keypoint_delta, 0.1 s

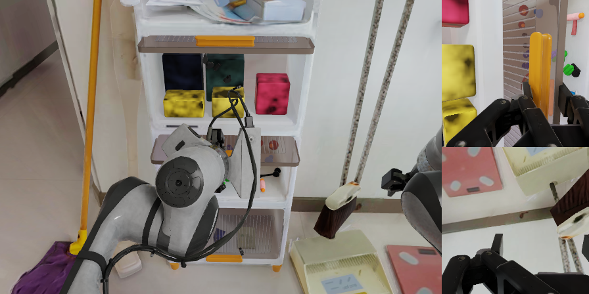R 426 540 595, 14 87 48, -96 0 27, 89. L 1 487 673, 17 49 85, -2 87 -50, 34. Camera 947, 0 56 83, 100 0 0

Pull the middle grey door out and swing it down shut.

R500500500504500499496500501 L500500459499471517498529484
